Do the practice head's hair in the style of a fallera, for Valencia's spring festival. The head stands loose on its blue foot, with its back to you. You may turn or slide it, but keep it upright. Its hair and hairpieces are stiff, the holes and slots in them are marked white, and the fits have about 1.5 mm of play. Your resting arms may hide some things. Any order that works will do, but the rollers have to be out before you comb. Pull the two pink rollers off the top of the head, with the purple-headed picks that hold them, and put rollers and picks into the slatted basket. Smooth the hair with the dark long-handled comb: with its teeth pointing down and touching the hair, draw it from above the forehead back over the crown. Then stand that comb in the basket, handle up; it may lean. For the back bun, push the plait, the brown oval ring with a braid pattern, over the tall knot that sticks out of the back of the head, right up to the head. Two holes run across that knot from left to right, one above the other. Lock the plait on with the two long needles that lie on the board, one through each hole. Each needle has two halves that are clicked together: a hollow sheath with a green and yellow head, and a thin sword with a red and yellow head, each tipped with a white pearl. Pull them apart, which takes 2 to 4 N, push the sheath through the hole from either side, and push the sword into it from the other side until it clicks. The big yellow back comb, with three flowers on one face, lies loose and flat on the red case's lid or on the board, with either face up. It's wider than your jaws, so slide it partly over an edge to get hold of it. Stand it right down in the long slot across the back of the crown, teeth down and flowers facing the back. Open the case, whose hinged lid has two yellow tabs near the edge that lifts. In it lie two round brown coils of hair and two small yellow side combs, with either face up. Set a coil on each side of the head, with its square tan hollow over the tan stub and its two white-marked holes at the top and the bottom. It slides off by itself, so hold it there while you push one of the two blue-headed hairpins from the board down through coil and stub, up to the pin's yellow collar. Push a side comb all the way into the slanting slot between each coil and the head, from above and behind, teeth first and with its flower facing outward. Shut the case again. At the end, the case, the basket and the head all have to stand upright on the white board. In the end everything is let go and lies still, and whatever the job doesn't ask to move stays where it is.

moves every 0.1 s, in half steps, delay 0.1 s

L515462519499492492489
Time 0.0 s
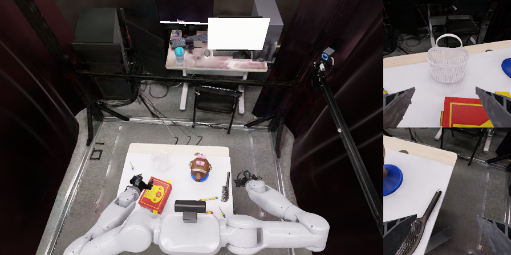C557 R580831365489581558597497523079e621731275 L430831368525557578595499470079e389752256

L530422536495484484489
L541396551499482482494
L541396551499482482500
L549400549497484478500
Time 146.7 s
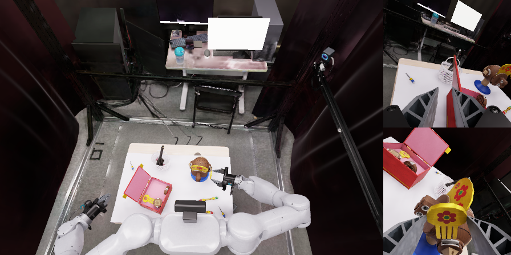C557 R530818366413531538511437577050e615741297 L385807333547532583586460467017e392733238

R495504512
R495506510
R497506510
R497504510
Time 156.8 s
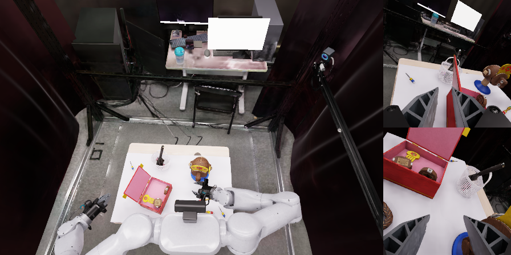C557 R501828349427555541519459589044e609749302 L385807333547532583586460467017e392733238

R467502488494502500500
R471504488494502498500
R469502488496500498500
R469504488494502498500
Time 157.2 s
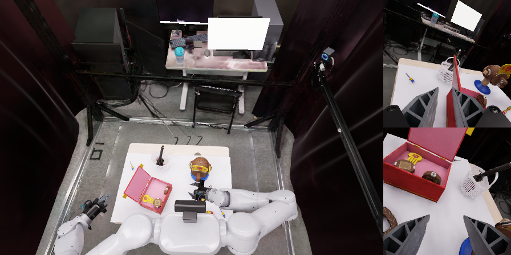C557 R496829347429558540520462590044e607752305 L385807333547532583586460467017e392733238

R467502488494502500500
R467502488494502500500
R469504488494502498500
R467502486494502498500
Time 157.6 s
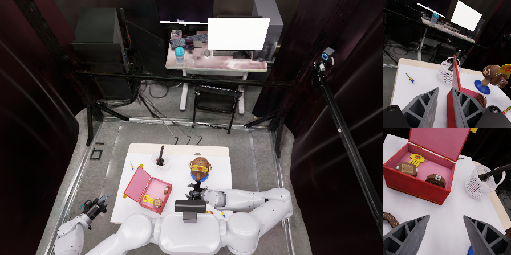C557 R490831345431561539521466592044e603755309 L385807333547532583586460467017e392733238

R467502486494502500500
R469502488494502500500
R471504490494502498500
R471504490496502498500
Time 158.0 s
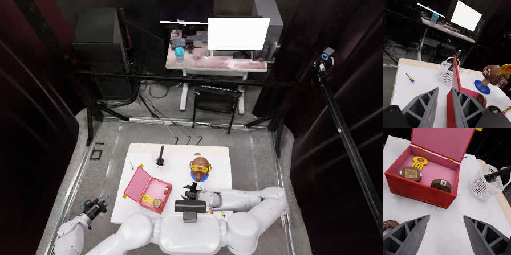C557 R485831343433564537522469593044e599758311 L385807333547532583586460467017e392733238

R469504488496502498500
R469506488494502498500
R469504488494502498500
R471504490494502498500
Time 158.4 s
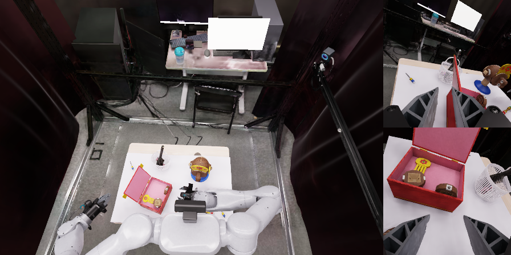C557 R479832341435567536523472593044e595762313 L385807333547532583586460467017e392733238

R469504488494502500500
R471504490494502500500
R471506488494502498500
R471506490496504498500
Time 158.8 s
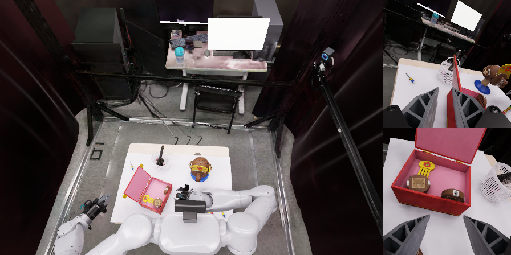C557 R474833339437569534524476594044e590765315 L385807333547532583586460467017e392733238

R469504488494502498500
R469506488494502498500
R469504490494502498500
R469506488494502498500
